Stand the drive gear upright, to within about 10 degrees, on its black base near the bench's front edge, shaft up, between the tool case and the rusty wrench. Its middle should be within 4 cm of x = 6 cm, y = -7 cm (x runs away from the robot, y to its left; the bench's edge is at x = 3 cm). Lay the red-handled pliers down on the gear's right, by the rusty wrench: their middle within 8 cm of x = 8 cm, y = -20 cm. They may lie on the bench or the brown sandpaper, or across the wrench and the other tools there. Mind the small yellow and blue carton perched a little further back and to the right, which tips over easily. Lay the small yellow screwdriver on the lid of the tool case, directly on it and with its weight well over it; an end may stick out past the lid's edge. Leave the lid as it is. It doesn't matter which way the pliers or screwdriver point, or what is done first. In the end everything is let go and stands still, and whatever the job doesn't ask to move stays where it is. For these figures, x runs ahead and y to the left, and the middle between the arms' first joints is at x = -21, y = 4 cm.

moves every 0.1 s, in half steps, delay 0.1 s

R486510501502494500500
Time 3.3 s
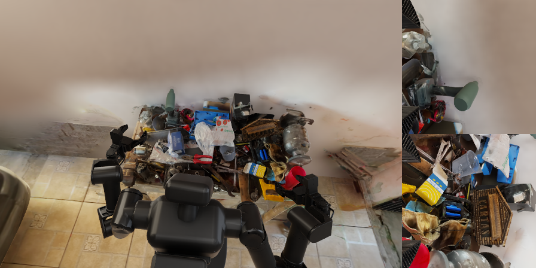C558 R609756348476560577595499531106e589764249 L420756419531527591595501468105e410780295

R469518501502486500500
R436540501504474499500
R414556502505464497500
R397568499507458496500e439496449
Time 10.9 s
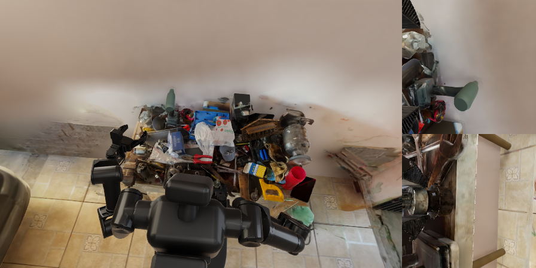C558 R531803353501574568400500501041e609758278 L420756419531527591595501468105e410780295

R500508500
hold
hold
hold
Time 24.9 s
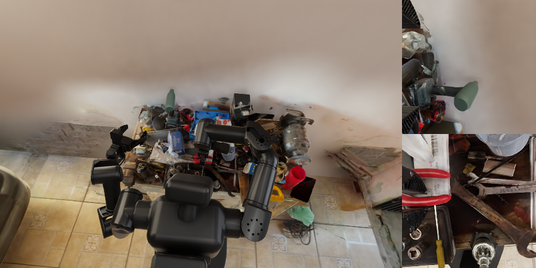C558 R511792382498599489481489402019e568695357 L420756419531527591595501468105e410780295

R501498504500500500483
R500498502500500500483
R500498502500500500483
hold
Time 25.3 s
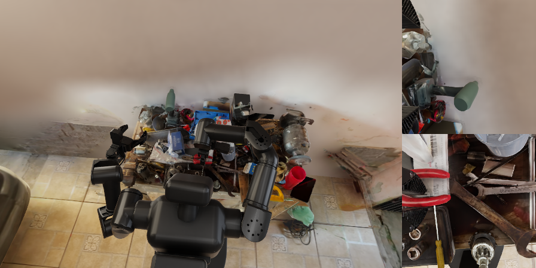C558 R511792382498599489481489402018e567693357 L420756419531527591595501468105e410780295

hold
hold
hold
R500486500507500504490
R500474500514500509490
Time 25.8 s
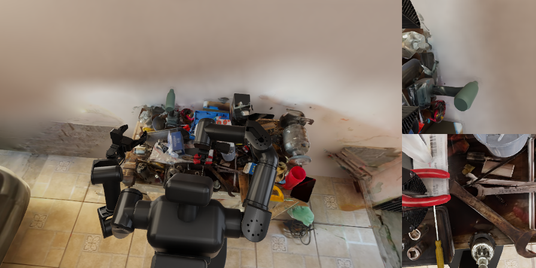C558 R511791382498600491481491402018e570692355 L420756419531527591595501468105e410780295

R507454494524502515490
R512444489531502517490e585462458
R542454470526508512490e590460448
R570472457519514504490
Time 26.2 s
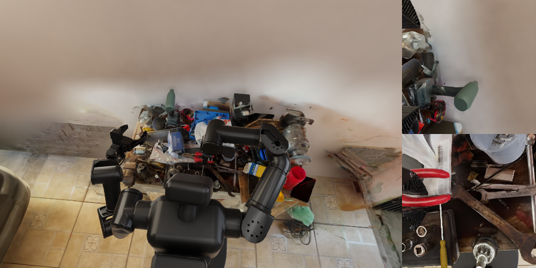C558 R513783380489599508479505402018e581690350 L420756419531527591595501468105e410780295

R593492443512524497490
R595498439510530498490
R599506440508544498490
R598512438504554501490
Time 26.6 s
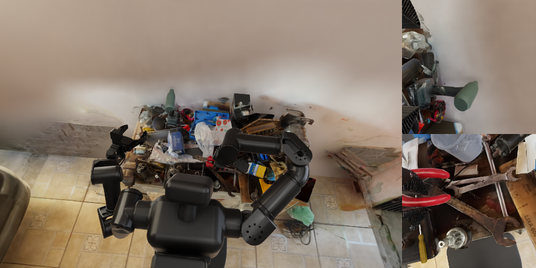C558 R531781369492598519461515409018e599687338 L420756419531527591595501468105e410780295

R591518440500560502490
R585522441497564503490
R577536443493562504490e569564410
R575546443491558506490e565580401
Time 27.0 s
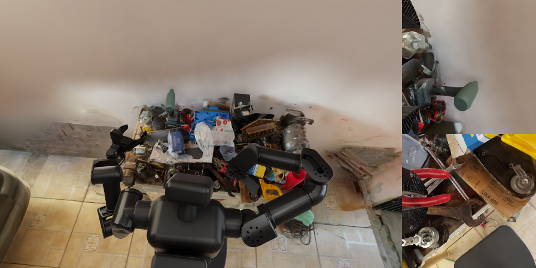C558 R549785358500598522426515434017e614692321 L420756419531527591595501468105e410780295

R549568447489540513490
R529582458488522517490
R517582467486510518490
R512578473487504515490
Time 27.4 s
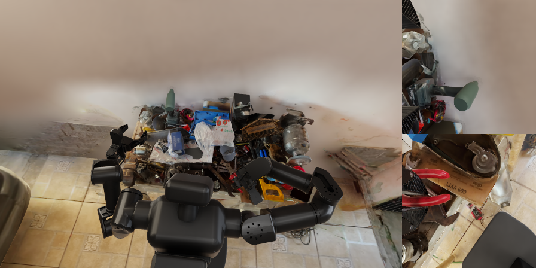C558 R558800350494599515412502453017e623705306 L420756419531527591595501468105e410780295

R508556482492502510490
R505536486495502505490
R501522496
R499520496
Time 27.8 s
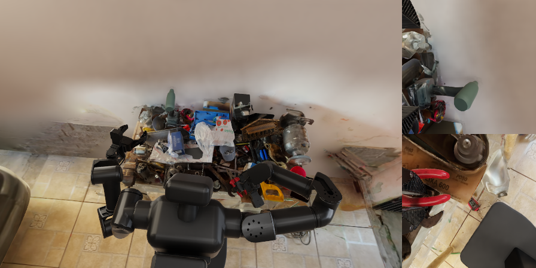C558 R559808348490599512411496454017e624708303 L420756419531527591595501468105e410780295

R499514496
R501506496
hold
hold
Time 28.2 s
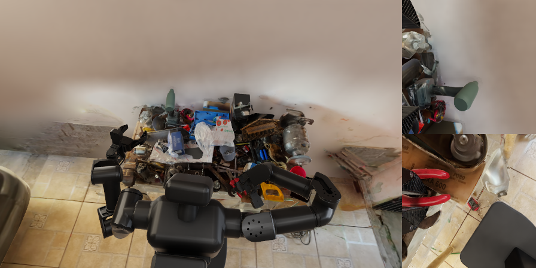C558 R559809348489599512411496454017e624709304 L420756419531527591595501468105e410780295

R501500498500500500514
R502496500500500500510
R500496500500500500509
hold
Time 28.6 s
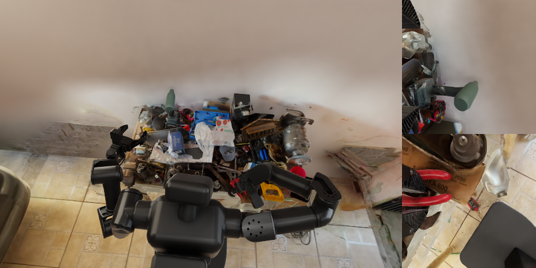C558 R560809348490599512411496454025e624709303 L420756419531527591595501468105e410780295

R500488500
R500474500
R500456502
R500444502
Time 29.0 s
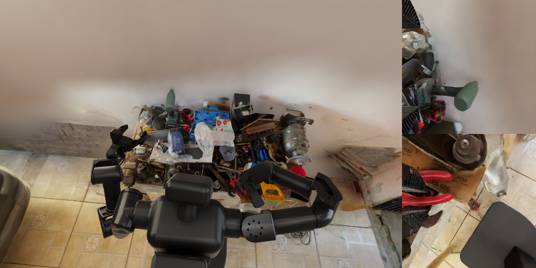C558 R560805347489599511411496454027e624707302 L420756419531527591595501468105e410780295

R499426504
R499412506
R500428508
R502450510
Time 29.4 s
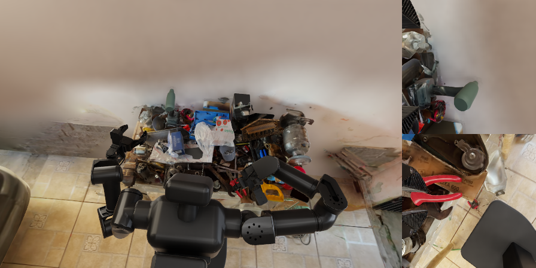C558 R559790347489599511411496454027e625705300 L420756419531527591595501468105e410780295

R503476503
R503490503
R500498500
hold
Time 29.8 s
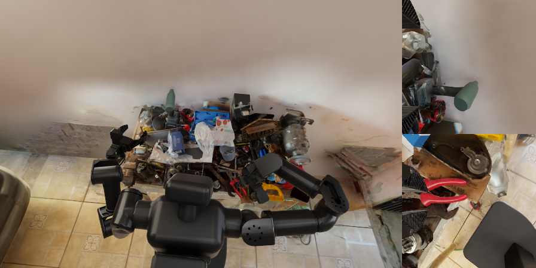C558 R559787348489599512411496454027e625704299 L420756419531527591595501468105e410780295

hold
hold
hold
hold
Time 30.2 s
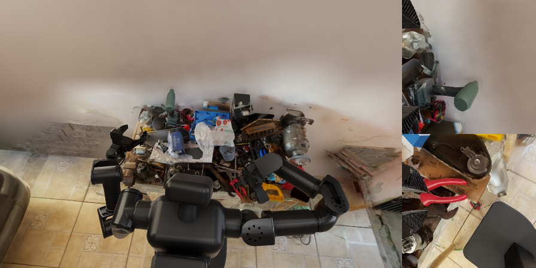C558 R559787348489599512411496454027e625704299 L420756419531527591595501468105e410780295

hold
hold
hold
hold
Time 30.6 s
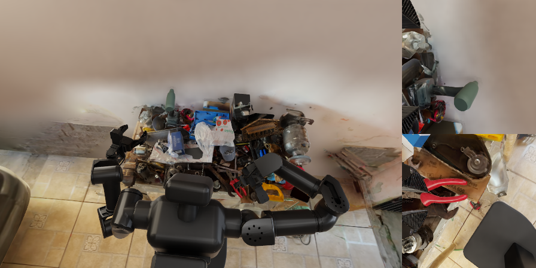C558 R559787348489599512411496454027e625704299 L420756419531527591595501468105e410780295

hold
hold
hold
hold
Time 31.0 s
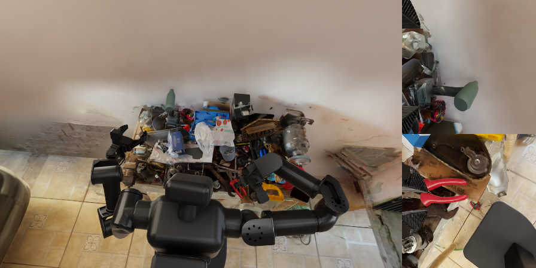C558 R559787348489599512411496454027e625704299 L420756419531527591595501468105e410780295

done
